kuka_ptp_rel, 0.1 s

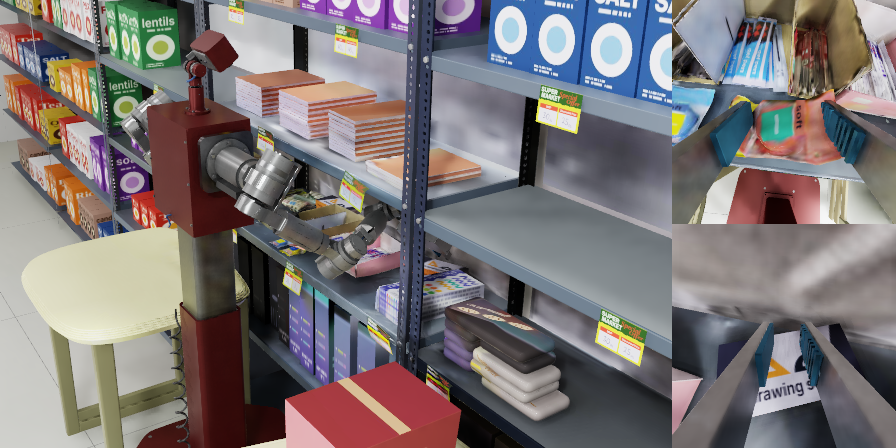R joints 144 -85 35 53 20 -49 -146, 650 -240 64, 71 15 -69, 21 -98 0, 24. L joints 58 99 141 97 16 -97 121, 359 81 58, 70 1 -71, 14 -98 12, 62. Camera -848 -1966 1091, 50 78 -38, 84 -54 0

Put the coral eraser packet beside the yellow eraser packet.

R: GRIP(23.8)
L: PTP_REL {A1 -2.95, A2 0.02, A3 3.43, A4 -2.64, A5 -3.41, A6 -0.19, A7 -1.10}
L: GRIP(56.6)
